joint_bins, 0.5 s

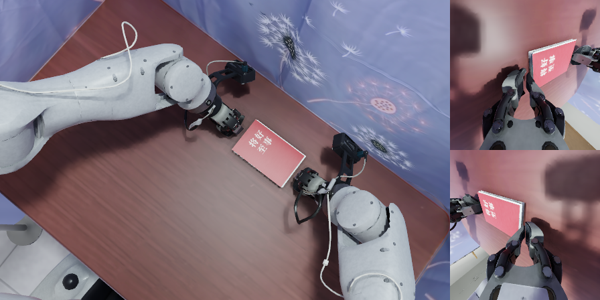R joints -17 -59 -8 -53 31 1 42, 516 -138 16, 17 54 -83, 7 -84 -54, 0. L joints 23 -79 -6 -36 -19 -1 -46, 525 40 16, 13 -55 -82, -13 -83 54, 0. Camera 311 -64 956, 16 10 -98, 58 -81 1

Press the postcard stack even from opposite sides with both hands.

127 124 128 130 128 130 126 0 128 121 128 134 128 128 129 0
